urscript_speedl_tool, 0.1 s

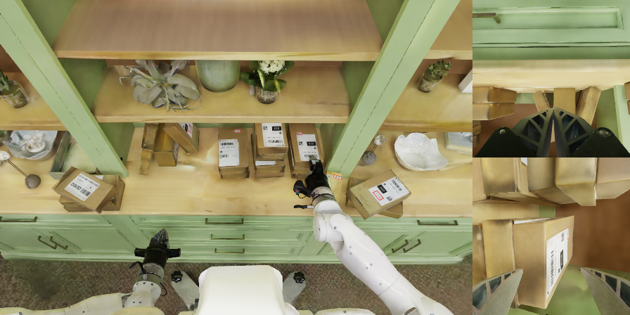R 269 933 570, -3 35 94, -1 -94 35, 62. L -265 1013 349, 1 40 91, -100 -1 2, 0. Camera 1085, -1 84 54, 100 1 0

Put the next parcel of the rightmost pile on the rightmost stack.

speedl(in_tool([0.000, 0.004, -0.014, -0.01, -0.02, 0.00]), a=5) # right
rq_move(68) # right
speedl(in_tool([0.000, 0.000, 0.000, 0.00, 0.00, 0.00]), a=5) # left
rq_move(255) # left
